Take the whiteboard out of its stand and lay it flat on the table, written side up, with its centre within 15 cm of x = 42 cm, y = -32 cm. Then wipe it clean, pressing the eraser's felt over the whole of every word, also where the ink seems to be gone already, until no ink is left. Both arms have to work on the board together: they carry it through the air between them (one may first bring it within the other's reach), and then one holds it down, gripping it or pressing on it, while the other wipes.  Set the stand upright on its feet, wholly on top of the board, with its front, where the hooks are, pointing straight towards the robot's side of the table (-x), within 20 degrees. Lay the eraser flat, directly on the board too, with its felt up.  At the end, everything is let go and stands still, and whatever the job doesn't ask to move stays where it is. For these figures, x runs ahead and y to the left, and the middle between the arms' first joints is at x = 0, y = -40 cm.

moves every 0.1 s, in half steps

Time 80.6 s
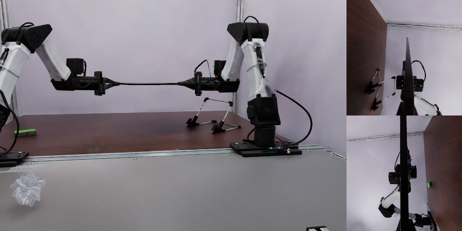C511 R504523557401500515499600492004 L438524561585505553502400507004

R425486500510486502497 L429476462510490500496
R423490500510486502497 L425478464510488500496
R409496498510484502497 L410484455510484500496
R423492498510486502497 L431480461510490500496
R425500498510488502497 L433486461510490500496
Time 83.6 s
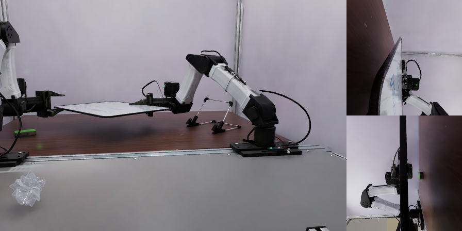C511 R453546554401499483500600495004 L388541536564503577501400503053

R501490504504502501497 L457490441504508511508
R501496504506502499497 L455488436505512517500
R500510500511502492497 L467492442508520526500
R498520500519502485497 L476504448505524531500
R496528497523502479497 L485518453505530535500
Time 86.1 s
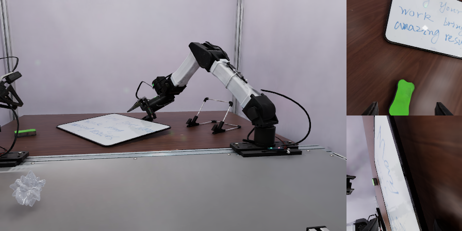C511 R454561556414549488548587508060 L357540507563565543571475435061

R545536485503500444500 L484560461504530539500
R544534481501500441500 L488580464502528537500
R543530474501498443500 L487588466501528535500
R544518466500494451487 L488578474501524531500
R547512461497494457487 L489570478500520526500
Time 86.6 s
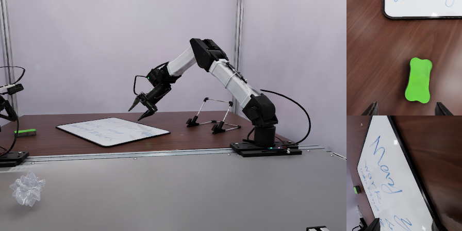C511 R456559557427568493567573510052 L352552504551576541564499423061

R569512446493498465480 L497552477496514514500
R585502438492502472488 L506536477491510503500
R595496424495506481481 L512522476486506496500
R594494420498508486488 L516518474485504492500
R585504426500510490492 L521516471483502489500
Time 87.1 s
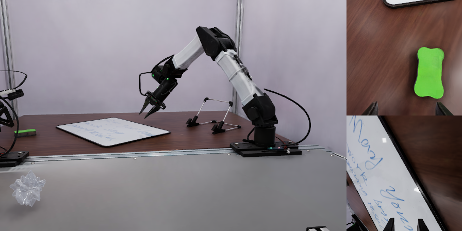C511 R468557546435576493575565506025 L350556505546578542561507421061

R580516432501512492487 L521516471483502489500
R580526430499514494488 L521514471483502489500
R583528424499514494492 L520510475485500490500
R561522447499510494500 L518506478487500490500
R556516450501510496493 L513502484491500493500
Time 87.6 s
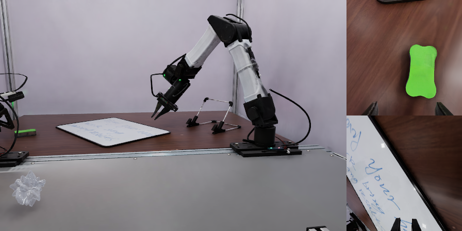C511 R480557535435576498576565500013 L351558503548579538560502420061

R554520450501510496493 L509500491495500495500
R567532436497510491500 L505498497
R562530439495510491500
R543524456497506491500
R541526460497504491496
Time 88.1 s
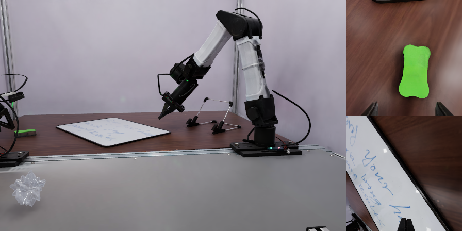C511 R486556529434575504575566496001 L352558501550579536560498420061

R541530460497504491500 L497498504
R545536457496502489500 L497498504
R543534458496502489500
R538532462496502489500
R540532462496502489500 L497498504
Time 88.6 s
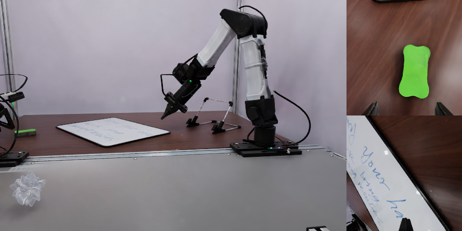C511 R489556526433574507574567494000 L352558501550579536560498420061

R541534460494502489500
R540534462494502489500
R536534465494500489500
R531536468494498489500
R529536472494498489500
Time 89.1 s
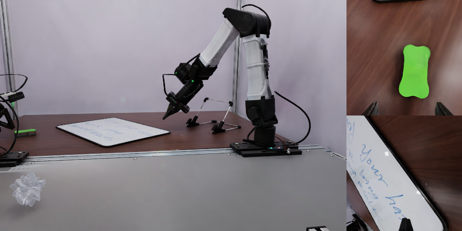C511 R491556524433574508574567493000 L352558501550579536560498420061

R529536472494498489500
R529536470494498489500
R529538470494498489500
R526532474494498489500
R517518484497498491500
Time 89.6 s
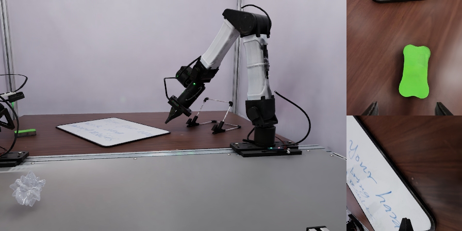C511 R493559521436576506576565491000 L352558501550579536560498420061

R509508493
R507504495
R505504495
R505504495
R503502496
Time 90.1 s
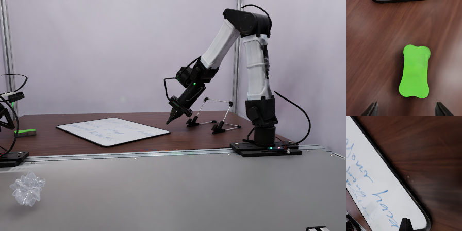C511 R494560521437578505577563492000 L352558501550579536560498420061

hold
hold
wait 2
R495508495 L515500506500504500500
R492516489 L532500513500508500500
R490526486 L548502520500512500494
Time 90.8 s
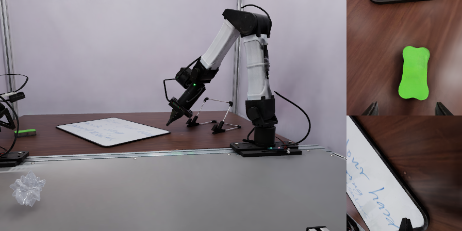C511 R494562519438578504578562493000 L354558502551579535559498419060

R489528490 L555506521500514500494
R488524500501506504500 L546506517500510500495
R489528506501506504500 L533516511
R491532509499506504500 L523524506498502500500
R493532509498506502500 L520528501
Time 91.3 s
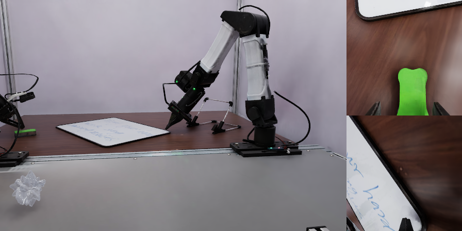C511 R494564517437578505577563495000 L360558505552579533553501415055

R495532507496506501500 L519530497
R495530507498506502500 L515532494494498497500
R495532505498506502500 L511534492494498497500
R495528505496506499500 L511528492494498497500
R497532504496506499500 L511524492494500497500
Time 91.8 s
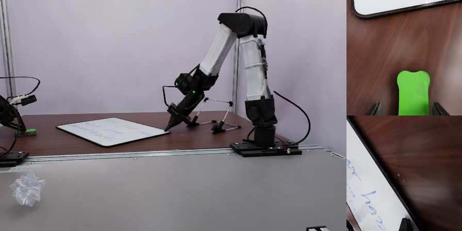C511 R492566518436576507576565495000 L361561506552579533552501415055

R502538500494506497500 L511518492
R504538501492504497500 L511516492494500497500
R507538497491504494500 L511514492494500497500
R509538493491506493500 L511514492
R511538494489506492500 L511514492
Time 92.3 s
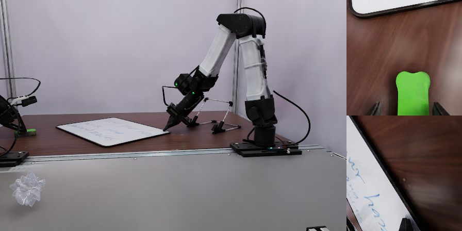C511 R491566519434575508575567496000 L361562506552579533552501415055

R513538494489506492500 L507510491
R511538494489506492500 L503504496
R513538492489504490500
R518536489490504488500
R520536487490504486500
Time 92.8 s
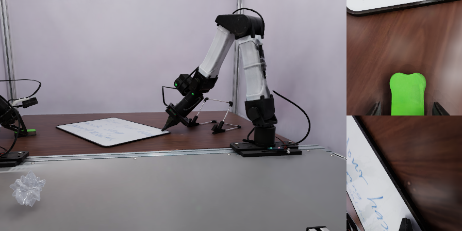C511 R490566519432573508573569496000 L362564505553579531552498415055

R522536487490504486500
R522536487490504486500
R522536487490504486500 L500500500500500500460
R522536487490504486500 L498500500500500500460
R522536487490504486500 L498500500500500500460
R522536487490504486500 L500500500500500500470
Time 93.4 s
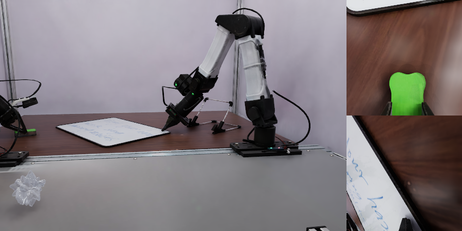C511 R490566519432573508573569496000 L362564505553579531552498415030

R522536487490504486500 L500500500500500500470
R522536487490504486500 L500500500500500500470
R522536487490504486500 L506478499
R522536487490504486500 L512458500
R522536487490504486500 L535440497500498500490
R522536487490504486500 L555422501
R522536487490504486500 L575432500504494503490
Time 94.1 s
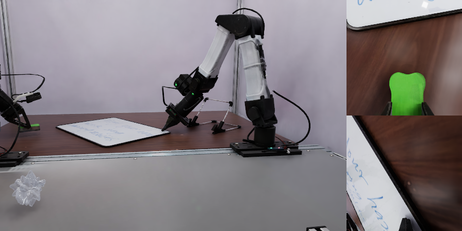C511 R490566519432573508573569496000 L368557505553579532552500414030

R522536487490504486500 L588456494502492502490
R522536487490504486500 L594484484496488499490
R522536487490504486500 L588496492496486501490
R522536487490504486500 L581494503502482502490
R522536487490504486500 L579490510504482503490
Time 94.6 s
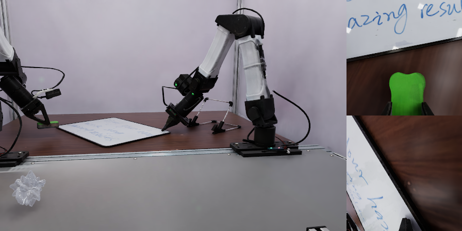C511 R490566519432573508573569496000 L386555501553580528551496414030

R522536487490504486500 L552488514508482503490
R522536487490504486500 L554486519508482503490
R522536487490504486500 L558488517508482503490
R522536487490504486500 L574490516508482503490
R522536487490504486500 L560488516510486502490
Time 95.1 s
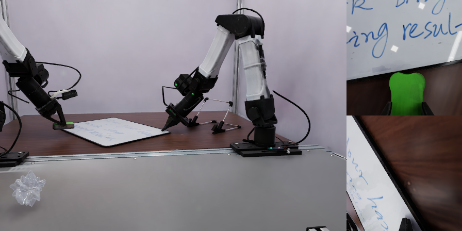C511 R490566519432573508573569496000 L403555499551582528554495416030

R522536487490504486500 L556486519510482502490
R522536487490504486500 L559484522510480500490
R522536487490504486500 L576482520512482500490
R522536487490504486500 L562482518512486500490
R522536487490504486500 L559484522512482500490
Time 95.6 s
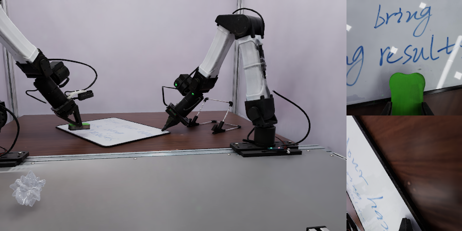C511 R490566519432573508573569496000 L416556498548582530557496418030

R522536487490504486500 L561486524510480500490
R522536487490504486500 L579486523510482500490
R522536487490504486500 L567484525511486498490
R522536487490504486500 L569474535515482496490
R522536487490504486500 L576466542517482495490
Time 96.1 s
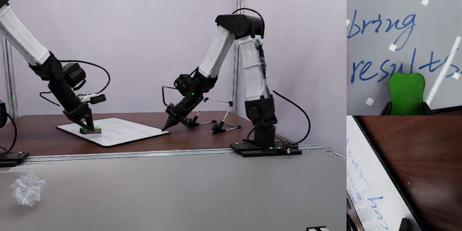C511 R490566519432573508573569496000 L428558495544585529561496421030

R522536487490504486500 L595464541517482495490
R522536487490504486500 L581466537515486492490
R522536487490504486500 L577466536515484492490
R522536487490504486500 L579468537515482492490
R522536487490504486500 L596468533515482492490
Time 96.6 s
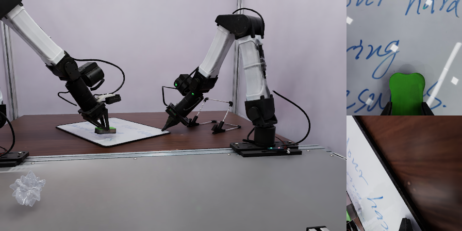C511 R490566519432573508573569496000 L442559495542585531564497423030

R522536487490504486500 L582468531515486492490
R522536487490504486500 L580476531515486492490
R522536487490504486500 L580482533515484492490
R522536487490504486500 L570482533515486492490
R522536487490504486500 L561494526514490490490
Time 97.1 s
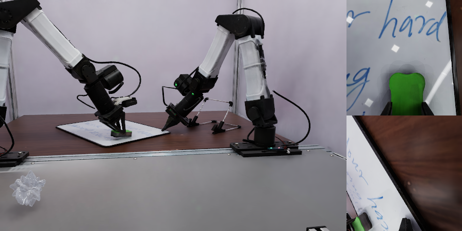C511 R490566519432573508573569496000 L454561494539586533566499424030

R522536487490504486500 L543502525514490488490
R522536487490504486500 L531510519516490488490
R522536487490504486500 L521518507514492490490
R522536487490504486500 L522522503511494496490
R522536487490504486500 L523526508506494499490
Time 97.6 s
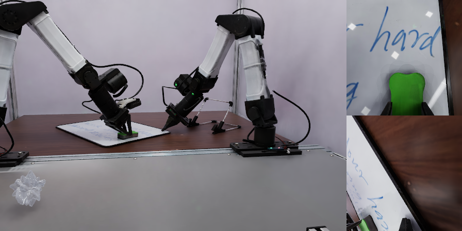C511 R490566519432573508573569496000 L460563495544581539568499427030

R522536487490504486500 L528522529
R522536487490504486500 L527522547
R522536487490504486500 L498520564499498508490
R522536487490504486500 L466520572499498508490
R522536487490504486500 L445522568498498510490
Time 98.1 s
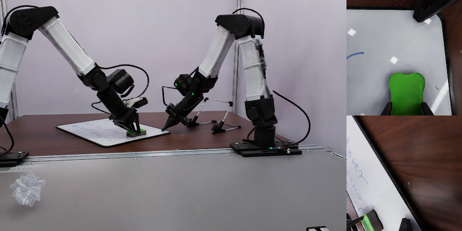C511 R490566519432573508573569496000 L465563504546579540569497427030

R522536487490504486500 L430522570498500512490
R522536487490504486500 L429522568498502512490
R522536487490504486500 L427522567498502512490
R522536487490504486500 L420522568498502512490
R522536487490504486500 L419522566498502512490
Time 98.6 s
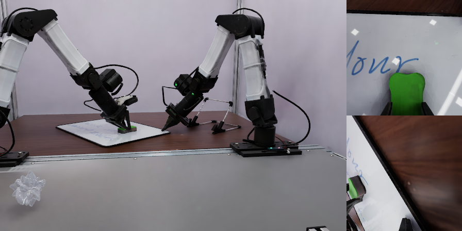C511 R490566519432573508573569496000 L455563517546579541570497428030

R522536487490504486500 L421522563498504512490
R522536487490504486500 L419522562498504512490
R522536487490504486500 L419522562498504514490
R522536487490504486500 L419522562496504514490
R522536487490504486500 L419522562496504512490
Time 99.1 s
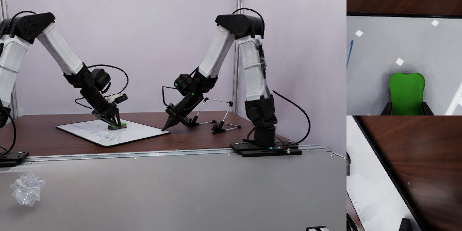C511 R490566519432573508573569496000 L443563530546578542570497428030

R522536487490504486500 L419522562496504512490
R522536487490504486500 L420522558496504512490
R522536487490504486500 L420522558496502512490
R522536487490504486500 L420522558496502512490
R522536487490504486500 L420522558496502512490
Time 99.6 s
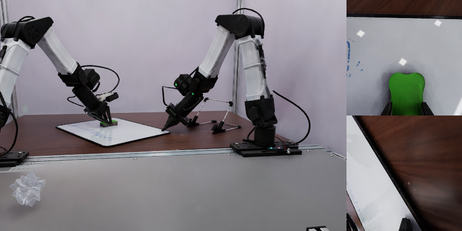C511 R490566519432573508573569496000 L430563545546578542569498428030

R522536487490504486500 L420522560496502512490
R522536487490504486500 L423522553494502509490
R522536487490504486500 L432522544494502509490
R522536487490504486500 L440522533494502509490
R522536487490504486500 L456522519494502509490
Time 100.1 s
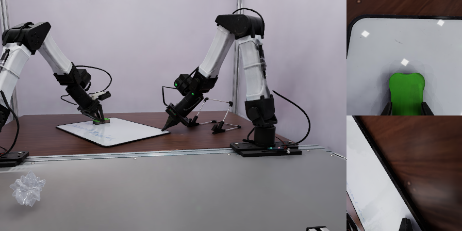C511 R490566519432573508573569496000 L420563555546578542569498428030

R522536487490504486500 L461522516494502509490
R522536487490504486500 L461522516496502510490
R522536487490504486500 L459522518496500510490
R522536487490504486500 L458522520496498510490
R522536487490504486500 L461522518496498510490
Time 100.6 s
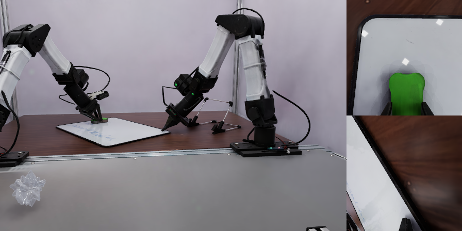C511 R490566519432573508573569496000 L417563558547579540568497427030

R522536487490504486500 L461522516496498510490
R522536487490504486500 L461522514496498510490
R522536487490504486500 L463522514496498510490
R522536487490504486500 L466522511496498510490
R522536487490504486500 L470522507498498510490
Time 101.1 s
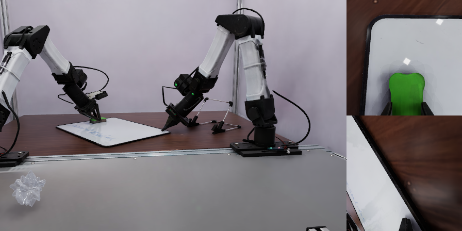C511 R490566519432573508573569496000 L415563561547579540568497427030

R522536487490504486500 L473522504499498508490
R522536487490504486500 L473522502499498508490
R522536487490504486500 L473522502499498508490
R522536487490504486500 L473522502498498510490
R522536487490504486500 L475522502497498508490
R522536487490504486500 L480520501497496508490
